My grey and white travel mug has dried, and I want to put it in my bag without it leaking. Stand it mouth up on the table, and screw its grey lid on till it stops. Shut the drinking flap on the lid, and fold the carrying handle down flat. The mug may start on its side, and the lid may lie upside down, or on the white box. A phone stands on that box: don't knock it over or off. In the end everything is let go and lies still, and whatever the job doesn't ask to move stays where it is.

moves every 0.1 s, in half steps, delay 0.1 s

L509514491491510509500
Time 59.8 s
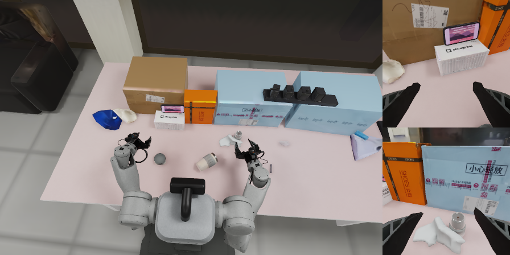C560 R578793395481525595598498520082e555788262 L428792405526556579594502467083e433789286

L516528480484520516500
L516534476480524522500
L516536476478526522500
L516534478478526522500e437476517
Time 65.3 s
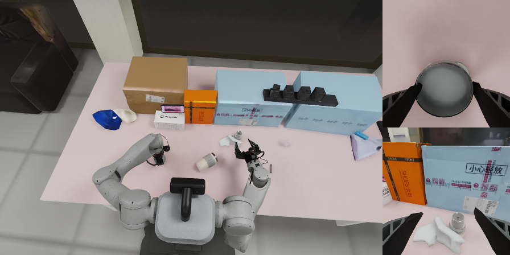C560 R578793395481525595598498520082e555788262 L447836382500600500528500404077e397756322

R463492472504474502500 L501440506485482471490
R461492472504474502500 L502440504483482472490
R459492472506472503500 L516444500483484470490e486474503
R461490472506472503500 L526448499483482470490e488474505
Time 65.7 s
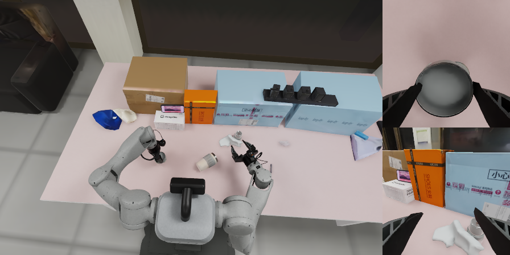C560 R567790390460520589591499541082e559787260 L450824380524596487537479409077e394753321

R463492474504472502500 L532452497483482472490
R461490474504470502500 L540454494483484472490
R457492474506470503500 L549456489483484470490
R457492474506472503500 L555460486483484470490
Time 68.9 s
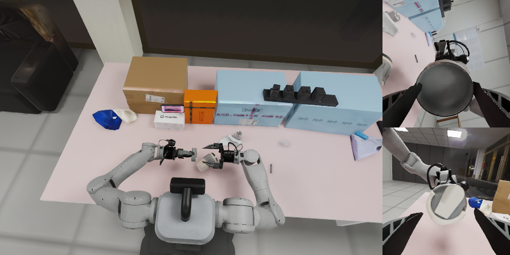C560 R515780366400500507507488599082e592772284 L504781367600501494499403474077e391758312

L500496498
L500496500
L502496498
L502496498
hold
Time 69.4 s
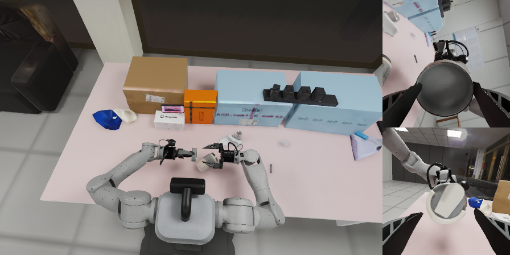C560 R515780366400500507507488599082e592772284 L505780367600501493499403474077e391757312

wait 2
R480500500
R464500500
R461498496
R470498497
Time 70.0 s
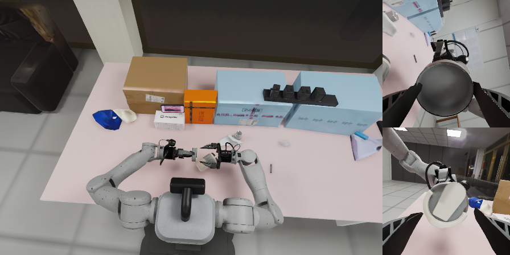C560 R510781366400501507507488599082e591773284 L505780367600501493499403474077e391757312

R474498499e505496510
R478498500e507492509
R484498498
R486498498
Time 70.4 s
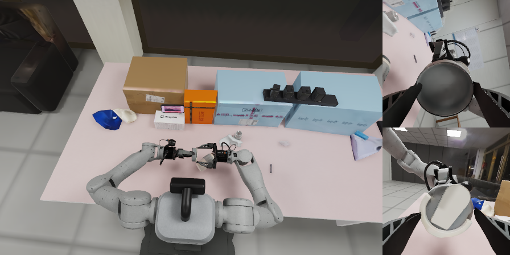C560 R505781367400500507507488599082e590773285 L505780367600501493499403474077e391757312

R486500499
R484498500
R486498499
R492498499
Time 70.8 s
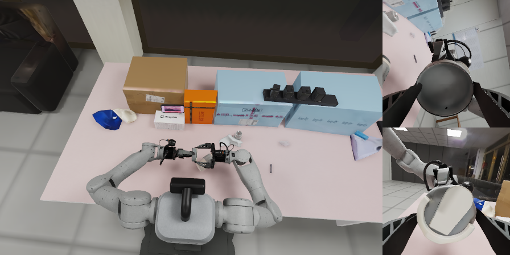C560 R503781367400500507507488599082e590773286 L505780367600501493499403474077e391757312

R496498498
hold
hold
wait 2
R500500500500500500460
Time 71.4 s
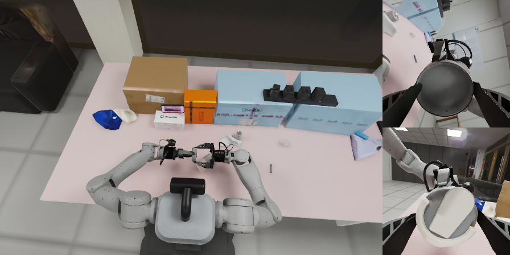C560 R502780367400500507507488599082e589773286 L505780367600501493499403474077e391757312

R500500500500500500460
R500500500500500502460
R500500500500500502460
R500500500500500500460
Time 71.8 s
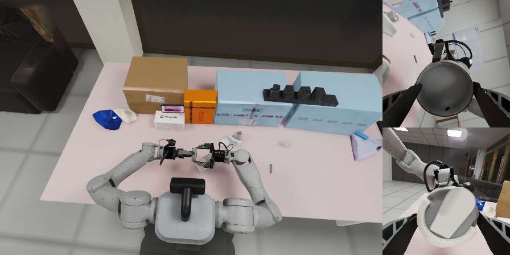C560 R502780367400500507507488599077e589773286 L505780367600501493499403474077e391757312

L500500500500500498514
L500500500500500498506
L502502500500500500505
hold
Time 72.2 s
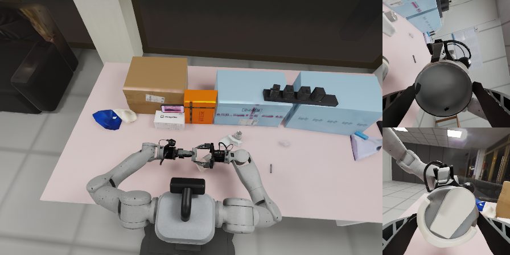C560 R502780367400500507507488599077e589773286 L505780367600500493498403474081e391757312

hold
hold
R532502499502498498490 L476504503500500502500
R560502498504496496490 L452506503501502506500
R577500502504498496490 L437510509503502510500
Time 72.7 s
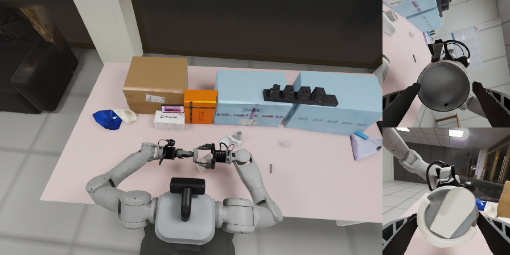C560 R505781366400501505505487599077e591772286 L502780366600501492499403474082e390756312

R574502500510492485490 L463516510508506519500
R572506500517484474490 L491524509511510531500
R563502505521482472490e538448538 L511520509514514533500
R555504506519482472490e536444538 L521516506514516533500e511476543
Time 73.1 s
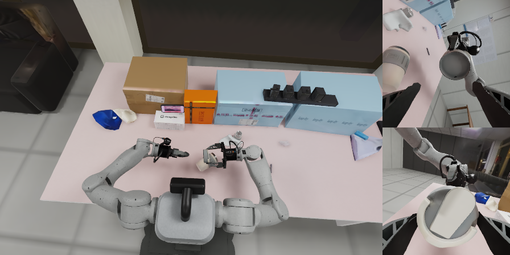C560 R520782365401514497494479598077e596766289 L496785368598518487513406469082e389752313

R548508501517480470490 L525516505514514533500e513472547
R544506501519480472490 L525514505516516533500
R542502502521480474490 L525514505515516531500
R543504503519480472490e531430531 L527514505513516531500
